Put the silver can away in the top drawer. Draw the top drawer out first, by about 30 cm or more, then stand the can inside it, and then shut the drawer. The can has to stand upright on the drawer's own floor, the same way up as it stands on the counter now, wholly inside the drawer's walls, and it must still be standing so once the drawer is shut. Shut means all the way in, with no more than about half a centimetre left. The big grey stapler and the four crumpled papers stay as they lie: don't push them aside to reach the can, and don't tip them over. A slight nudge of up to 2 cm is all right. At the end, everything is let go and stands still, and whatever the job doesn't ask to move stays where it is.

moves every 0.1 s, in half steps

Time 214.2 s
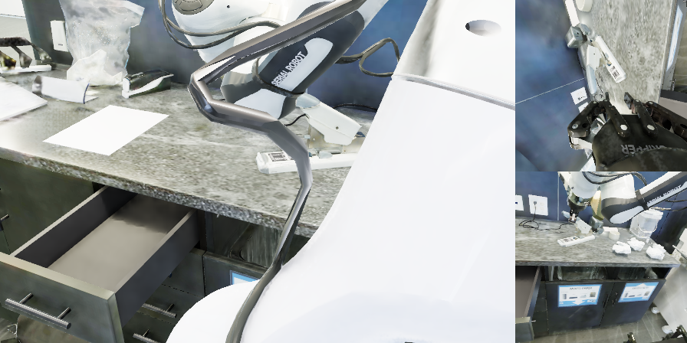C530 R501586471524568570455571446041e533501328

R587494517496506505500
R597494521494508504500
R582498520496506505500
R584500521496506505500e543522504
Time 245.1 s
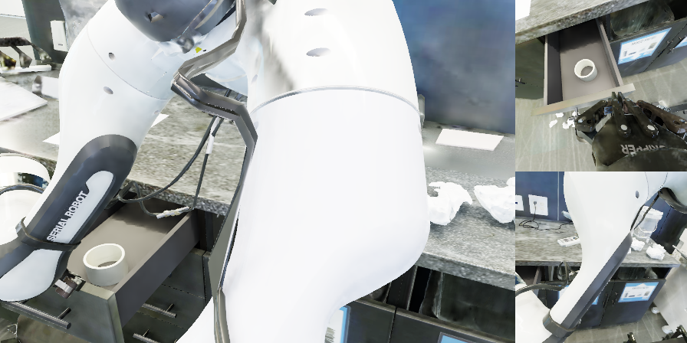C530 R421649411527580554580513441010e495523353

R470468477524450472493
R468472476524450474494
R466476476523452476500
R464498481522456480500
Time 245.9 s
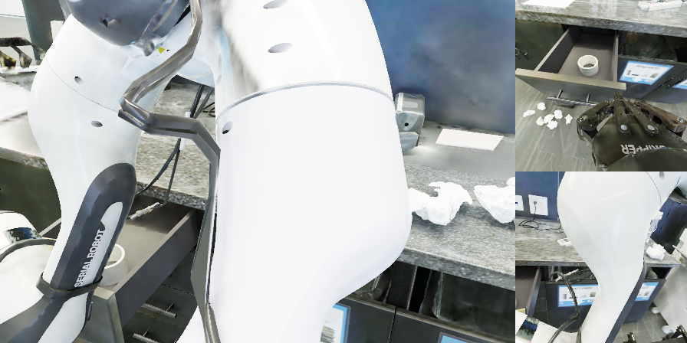C530 R426655404525565572596495471003e488522350

R441558505506490508498
R436552507505494510498
R433544511506494513498
R431538510506496513498
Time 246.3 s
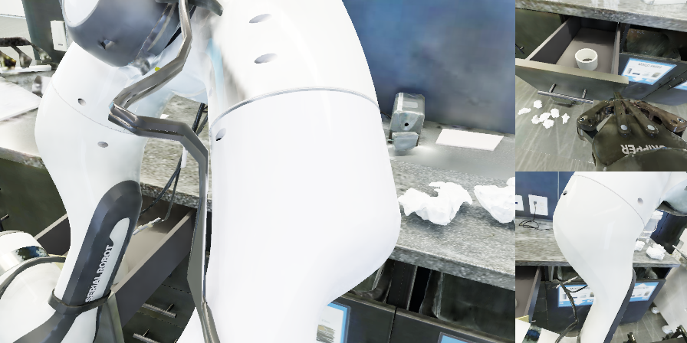C530 R427662404525565572596494473003e487526353

R431532510506496513498
R432528508506496513498
R432526508506496513498
R433526509506496513498
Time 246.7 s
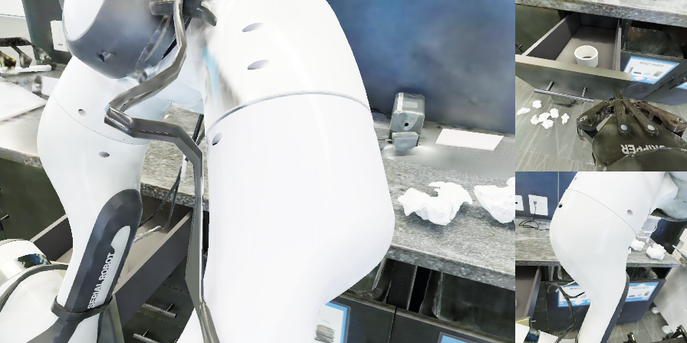C530 R427665405525565572596494473003e486529354

R434528507506496513498
R434524507506496513498
R433518504506496513498
R433512504506496513498
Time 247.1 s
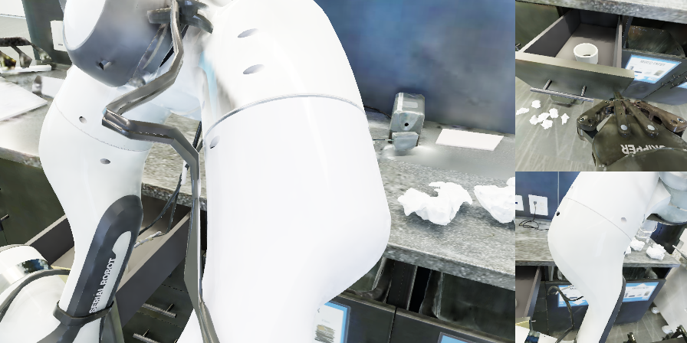C530 R427668405525565572596494473003e485531355

R433508504506494513498
R435506505506494513498
R435506505506494513498
R444508502502496511498
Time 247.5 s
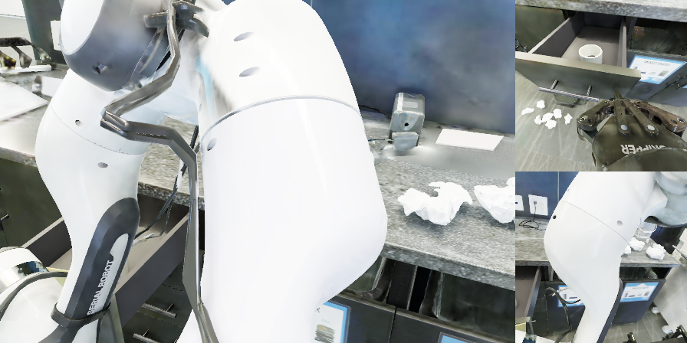C530 R422668406521564574597497474003e484533355

R460508499501498509498
R478504501
R493500502
R502498501
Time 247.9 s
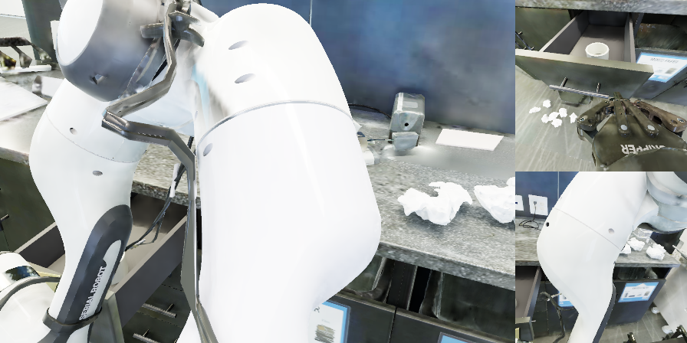C530 R418669406519564574597500475003e483535356

R506496500
R507496498
R507496498
R507496498
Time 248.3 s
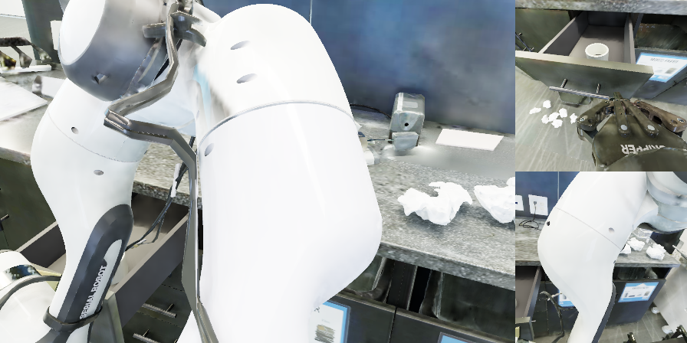C530 R418669406519564574597501475003e483535356

R506498496
R504498495
R504498495
R501498496
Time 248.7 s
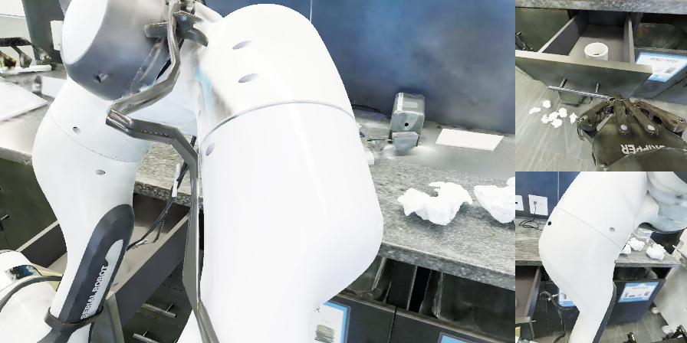C530 R418669406519565574597501475003e483535356

R503496499
R502496501
R501496503
R501496503
R499496502
R500496500
R500496500
R500496500
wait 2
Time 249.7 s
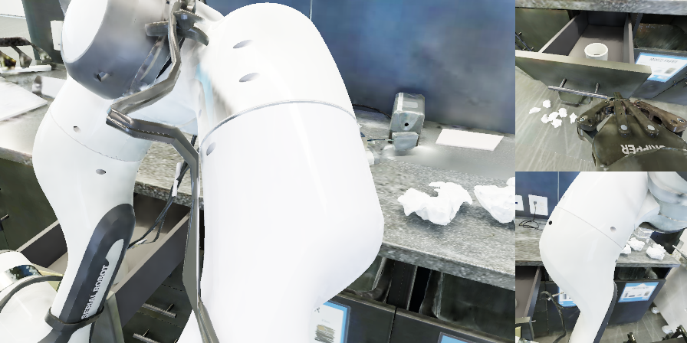C530 R418669406519564574597501475003e484535356

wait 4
R506500515
R512500527
R523500555
R533504577
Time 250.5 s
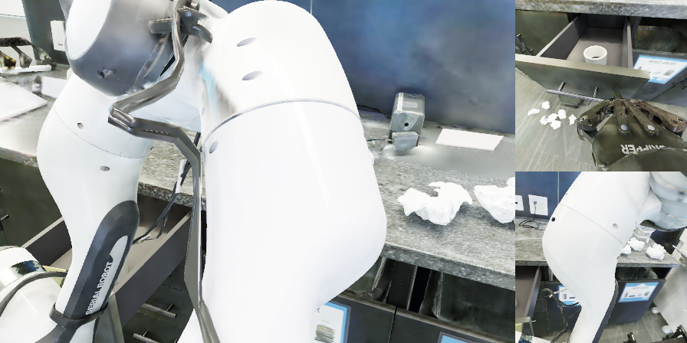C530 R420668407519564575597500475003e484534356

R537508593
R537512600
R544510612
R545510619
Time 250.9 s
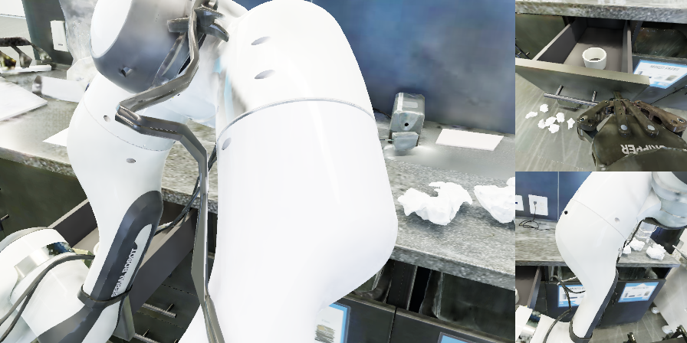C530 R425667419519564574597500475003e490534358

R547510620
R547510620
R534512597
R534514597
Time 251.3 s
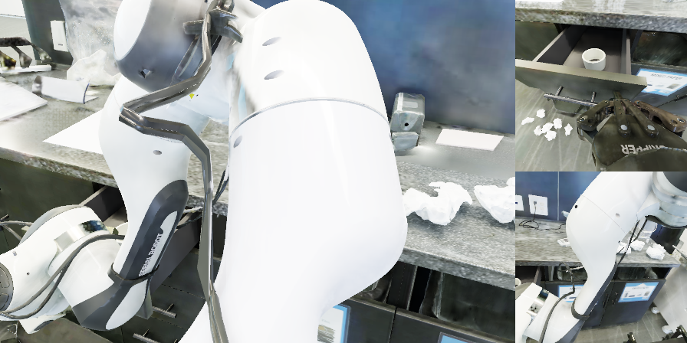C530 R432666432519564574597500475003e494535359

R532518598
R534520605
R527522592
R530522597
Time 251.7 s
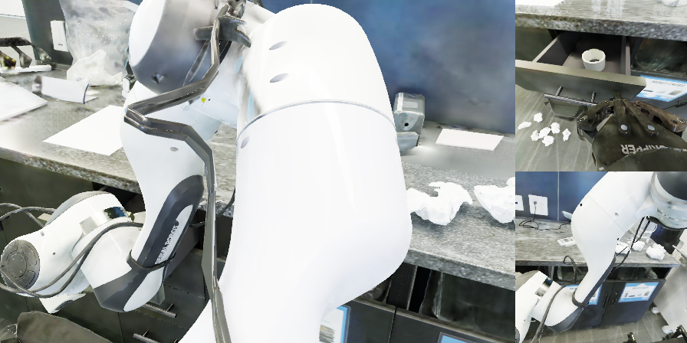C530 R437666443519564574597500475003e497537360

R532522602
R536522610
R529522595
R530522602
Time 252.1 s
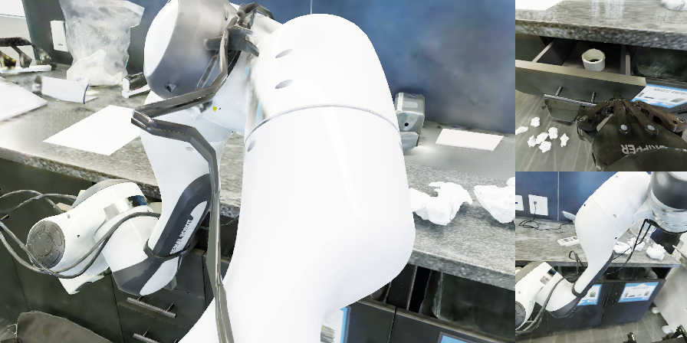C530 R442666453520564574597500475003e500540362

R534522605
R535522612
R527522592
R529522595
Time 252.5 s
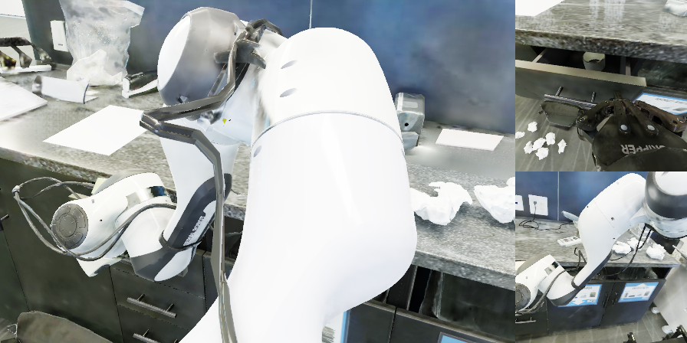C530 R447666464520564574597500475003e502544363

R528522590
R526524585
R525524581
R523524574
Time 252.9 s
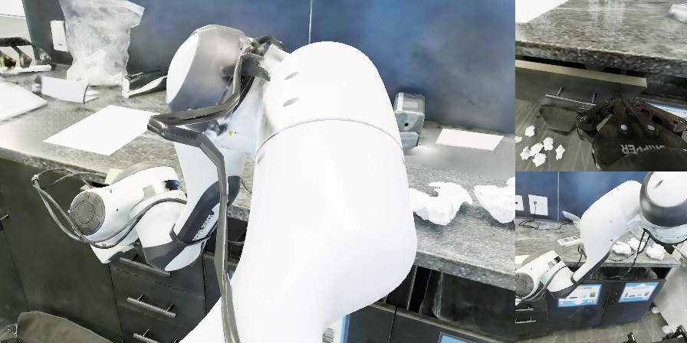C530 R450666472519564575597500475003e503548364

R519524562
R516526552
R512526544
R510526537
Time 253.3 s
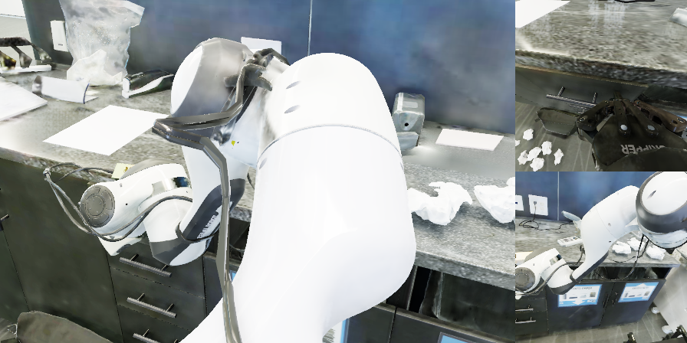C530 R452665479519563575597500476003e504552365

R512526534
R512526534
R512526527
R512526527
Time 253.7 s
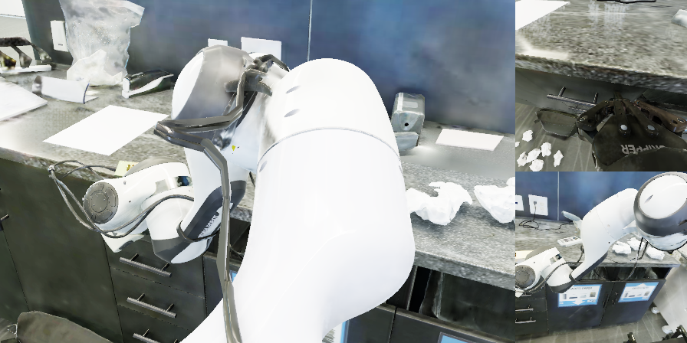C530 R453665481519563575597500476003e504554366

R512526527
R510526525
R510526520
R509526518
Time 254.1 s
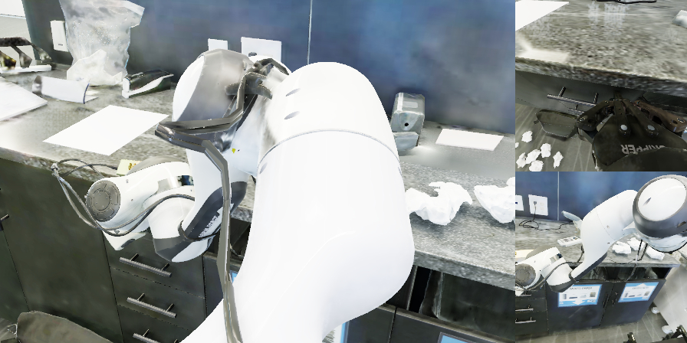C530 R453665483519563575597500476003e504555366

R507526515
R508526513
R508526513
R508524513
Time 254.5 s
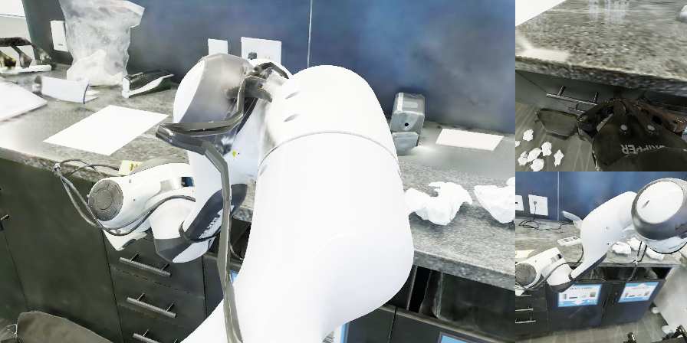C530 R453667483518564574597500476003e504556366

R506516513
R506506513
R506498513
R500500500500500500498
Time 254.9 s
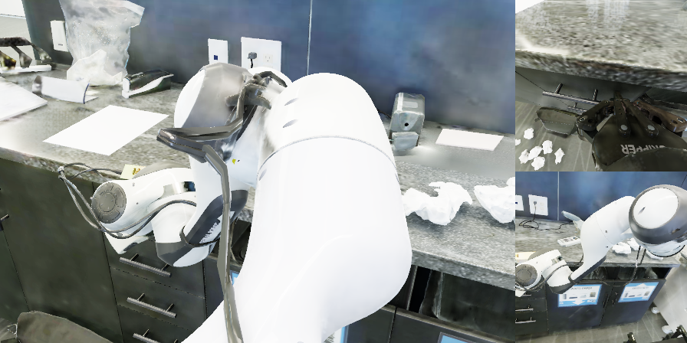C530 R453670483518566573597501476003e504558366

R500500500
hold
hold
R500496500
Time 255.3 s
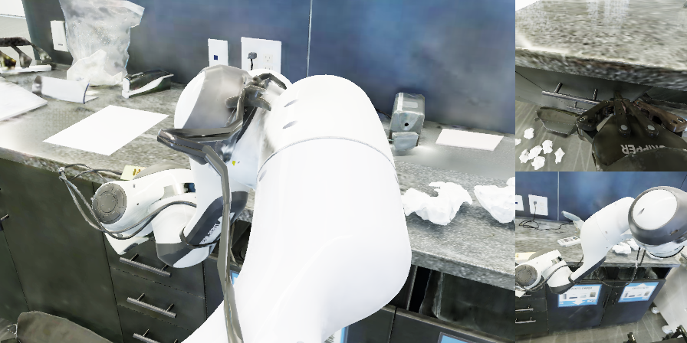C530 R453671483518566573597501476003e504559366

R500494500
R500494500
R492482480500500500514
R483468462500500500508
R472442435500500500540
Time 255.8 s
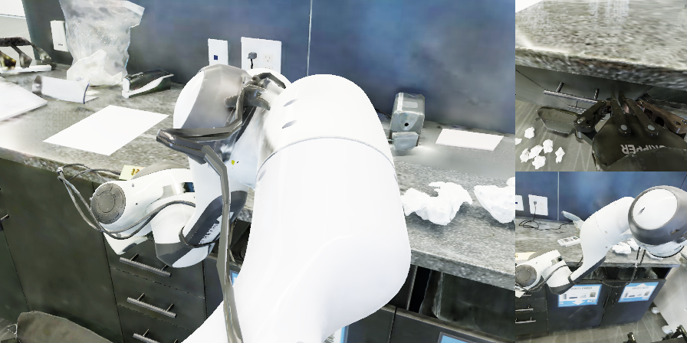C530 R453671483517566573597501476015e503559366

R466420410500502500535
R466406397500504500540
R468404390500504500540
R487428409501504498540
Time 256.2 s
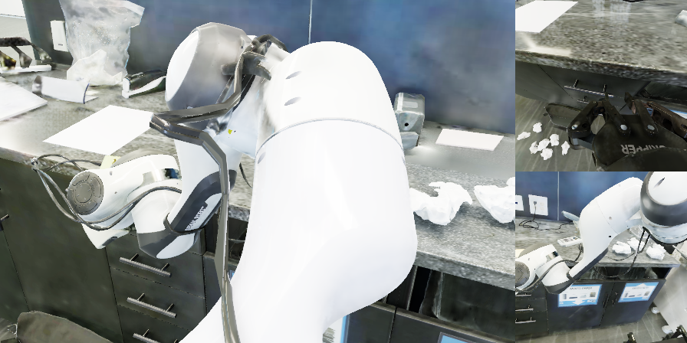C530 R445660475516566574597502478048e503547364

R505452430501504498540
R516474446501506498536
R519488458501506498527
R517492464500506500517
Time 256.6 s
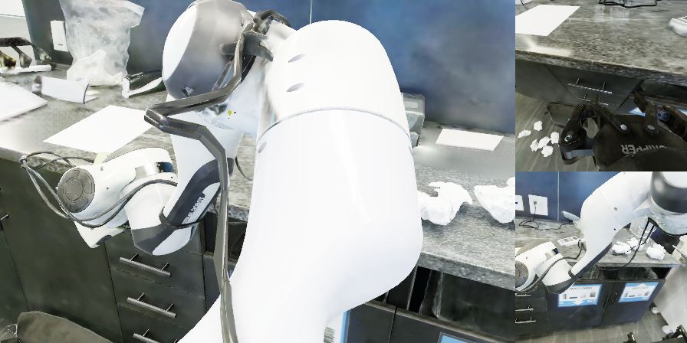C530 R445656471516566574598501478081e503541363

R511490468500506500508
R506490470
R499494472
R496502475
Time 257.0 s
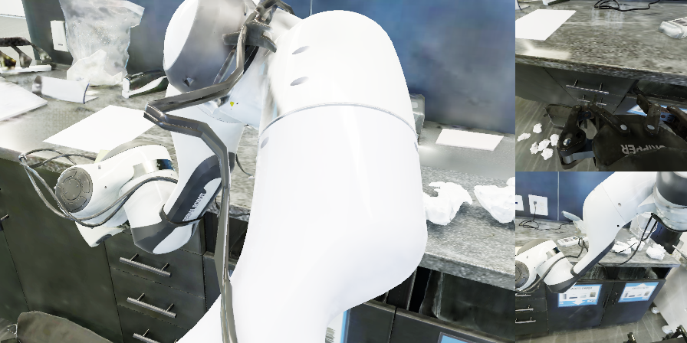C530 R447654469518565574597501475089e504538362

R496508482
R499510491
R500508500
R499504504
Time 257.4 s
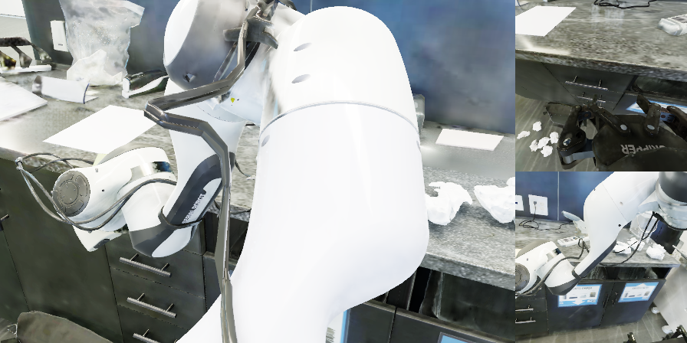C530 R447655466518566573597501475089e504537361

R498502506
R496502505
R496502505
R496502505
R496502505
R496502505
R496502505
R498502506
R498504506
R497504503
R497506501
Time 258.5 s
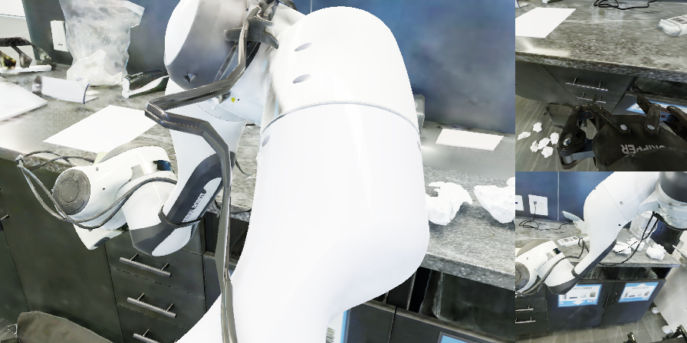C530 R447654467518565573597501475089e504537361

R497506501
R497504501
R497502501
hold
